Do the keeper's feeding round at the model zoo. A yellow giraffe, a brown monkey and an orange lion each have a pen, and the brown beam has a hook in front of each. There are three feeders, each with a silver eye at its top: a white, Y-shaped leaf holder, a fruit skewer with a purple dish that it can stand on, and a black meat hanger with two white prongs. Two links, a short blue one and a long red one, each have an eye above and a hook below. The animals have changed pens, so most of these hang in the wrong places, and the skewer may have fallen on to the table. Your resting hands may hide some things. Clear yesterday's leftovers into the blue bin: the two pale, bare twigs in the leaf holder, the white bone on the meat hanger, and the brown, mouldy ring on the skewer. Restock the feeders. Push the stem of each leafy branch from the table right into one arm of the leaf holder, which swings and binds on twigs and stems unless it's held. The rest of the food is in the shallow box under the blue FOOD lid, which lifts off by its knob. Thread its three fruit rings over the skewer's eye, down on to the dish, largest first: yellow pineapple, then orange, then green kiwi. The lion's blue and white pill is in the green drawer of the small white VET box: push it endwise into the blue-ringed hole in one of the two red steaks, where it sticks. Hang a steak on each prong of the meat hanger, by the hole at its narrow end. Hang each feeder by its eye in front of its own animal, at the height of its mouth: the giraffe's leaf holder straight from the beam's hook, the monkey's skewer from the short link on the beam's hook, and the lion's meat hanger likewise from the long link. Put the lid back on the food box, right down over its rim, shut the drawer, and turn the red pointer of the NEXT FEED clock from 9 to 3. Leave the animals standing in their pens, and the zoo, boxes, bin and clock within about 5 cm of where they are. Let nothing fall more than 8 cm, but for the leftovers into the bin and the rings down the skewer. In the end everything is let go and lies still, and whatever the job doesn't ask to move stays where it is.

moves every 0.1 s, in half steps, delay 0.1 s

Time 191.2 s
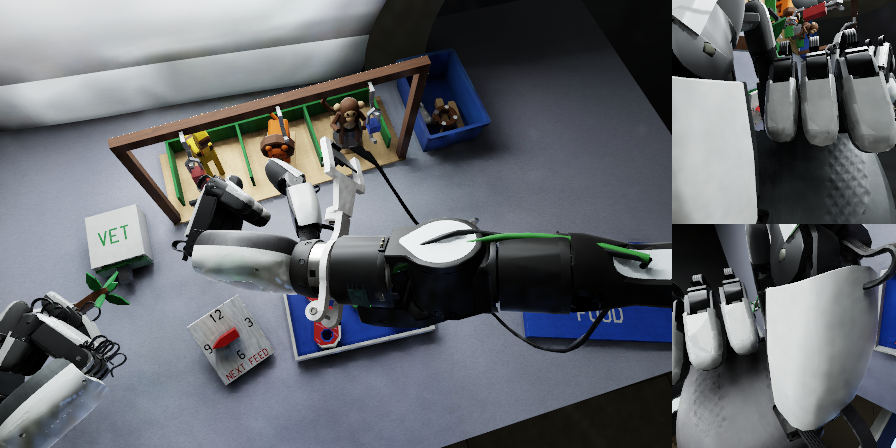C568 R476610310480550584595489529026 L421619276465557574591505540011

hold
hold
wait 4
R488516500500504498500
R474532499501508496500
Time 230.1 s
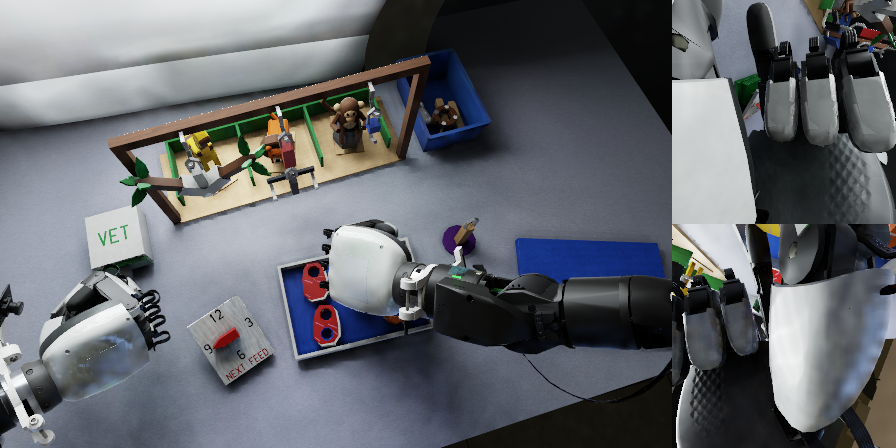C568 R513647296507598518594499467040 L429638284483587547595502532028

R549454511505496507490
R565460520508496501490
R570458529511496498490
R566450529510496500490
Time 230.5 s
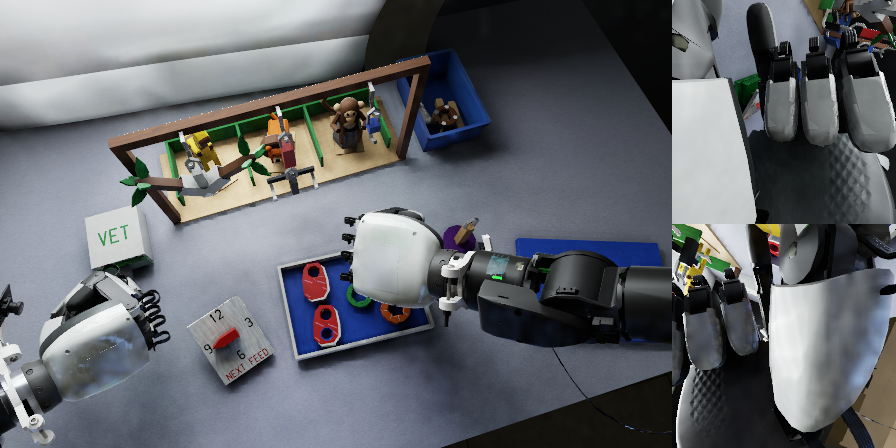C568 R521640297502598518596503471040 L429638284483587547595502532028

R562444526510496500490
R564442528508496500490
R567444531508496500490
R557454541509496498490
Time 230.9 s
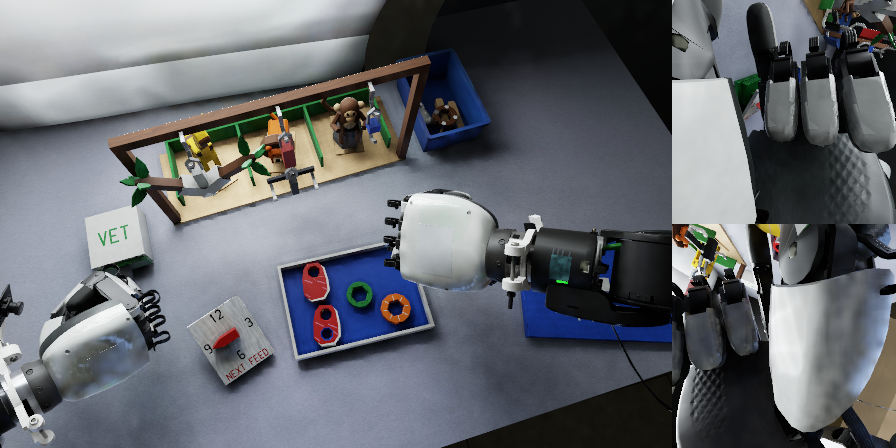C568 R532632300502598518597503474040 L429638284483587547595502532028

R543466541507498497490
R531472540507498497490
R519478528
R514482523
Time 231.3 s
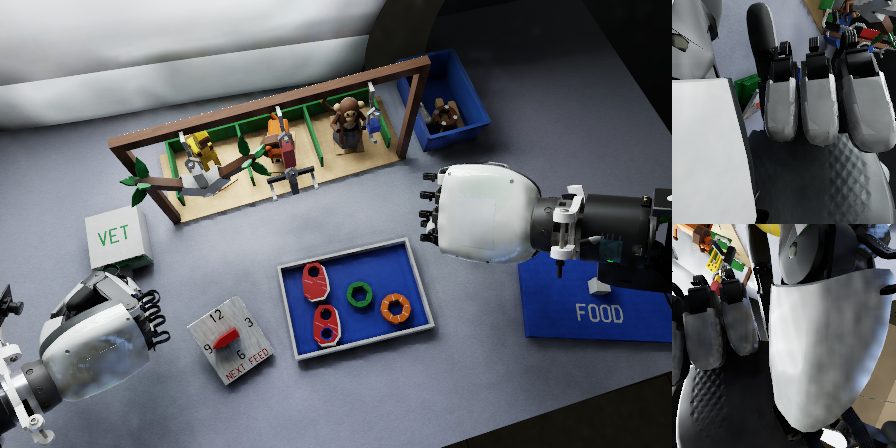C568 R539628305504598520597501475040 L429638284483587547595502532028

R508488514
R504498509
R501506504500498500490
R502512500498496500490
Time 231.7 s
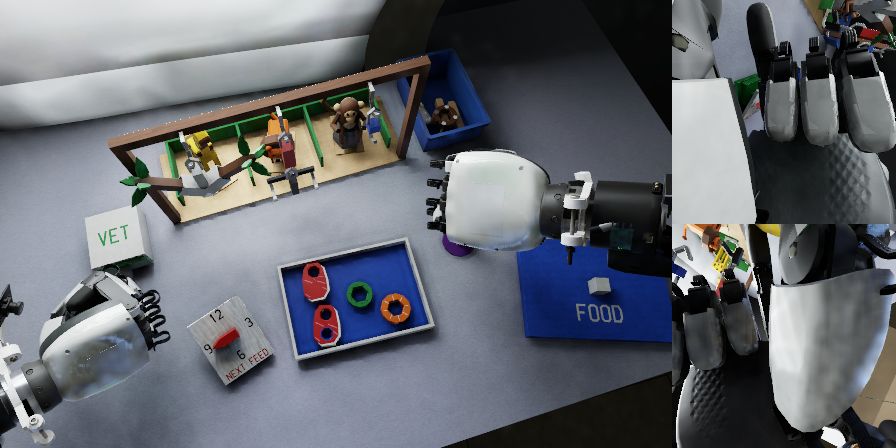C568 R541627308504598521597502475040 L429638284483587547595502532028

R500512500498496498490
R498512500
R496506499
hold
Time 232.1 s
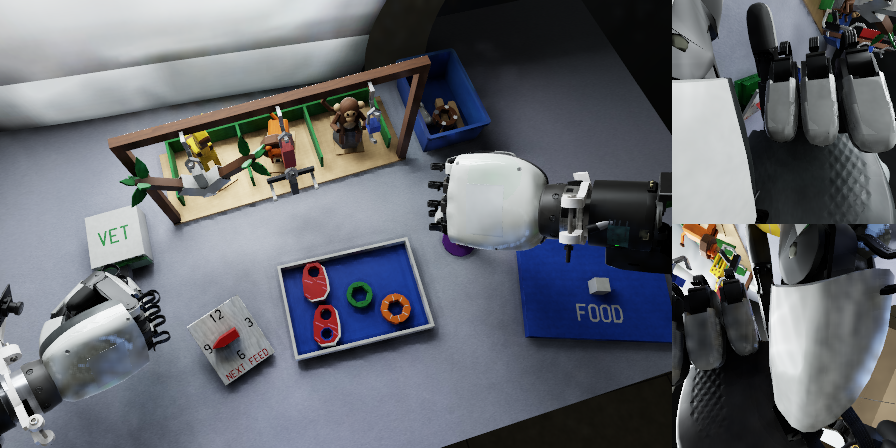C568 R542629309505598520597500476040 L429638284483587547595502532028

hold
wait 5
R498506498
R498512498
R499518496
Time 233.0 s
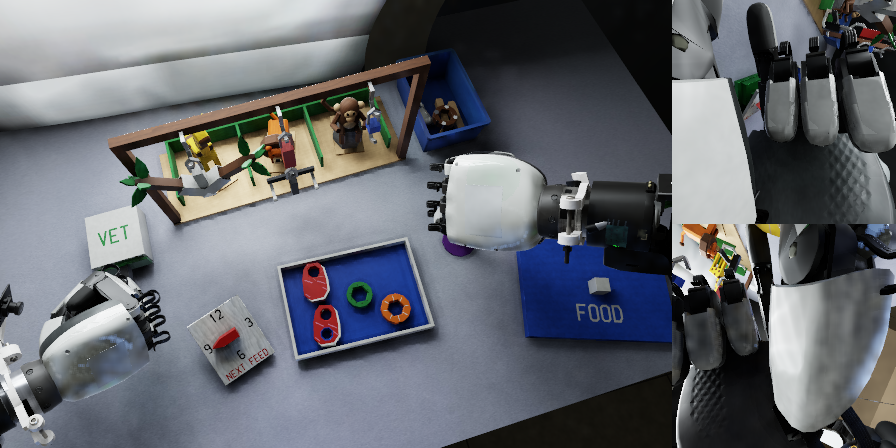C568 R541630308504598521597501477040 L429638284483587547595502532028

R499518496
R500518498
R500520498
R502514498
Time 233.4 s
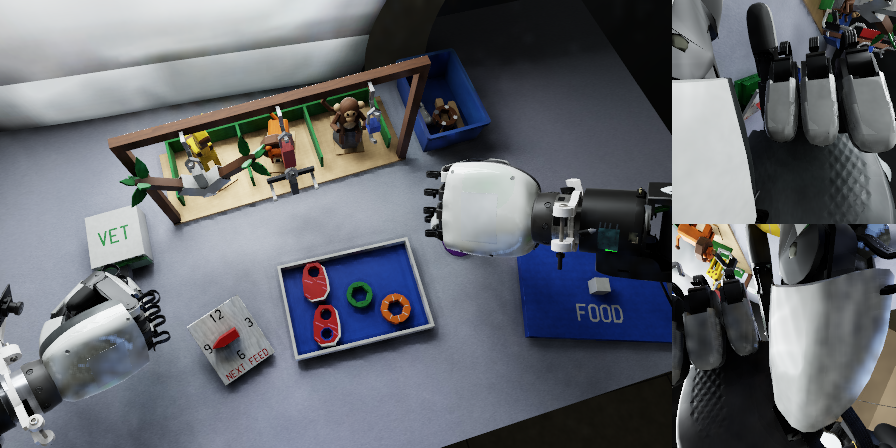C568 R541633308504598521597501477040 L429638284483587547595502532028

R500514498
R500514500
R500518500
R500520498
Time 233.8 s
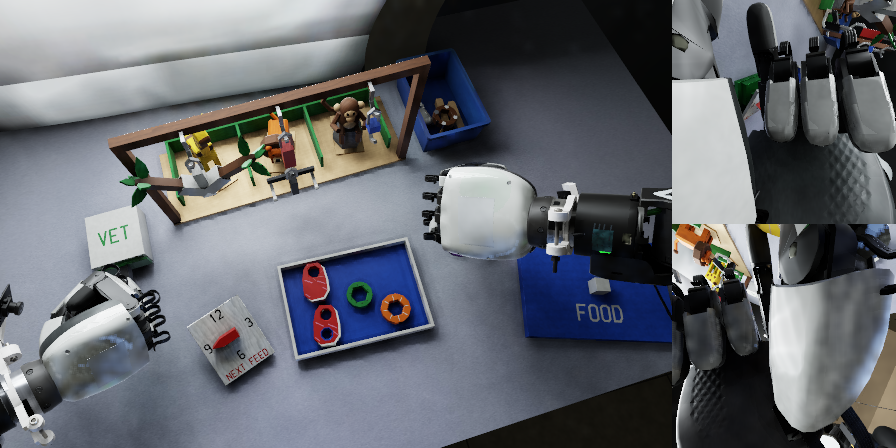C568 R541635308504598521597501477040 L429638284483587547595502532028

R502518498
R502510498
R502504500
hold
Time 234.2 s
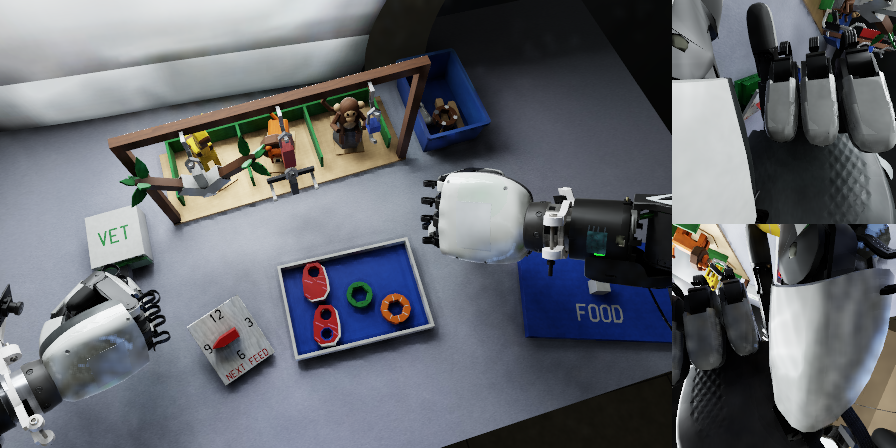C568 R541637308504598520597500477040 L429638284483587547595502532028

hold
R500502500498500500514
R500502500498500500512
R500500502500498500508
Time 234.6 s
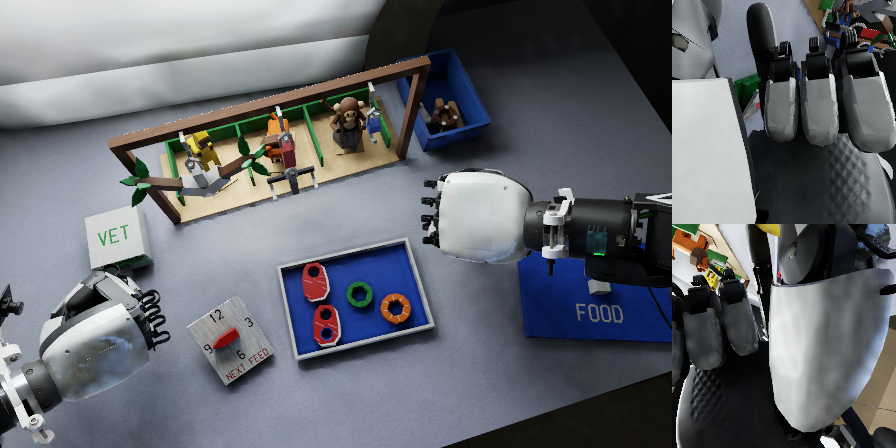C568 R541638308505598519597500477041 L429638284483587547595502532028

R500500502500500500505
R500500500500500500505
R500500500500500500505
hold
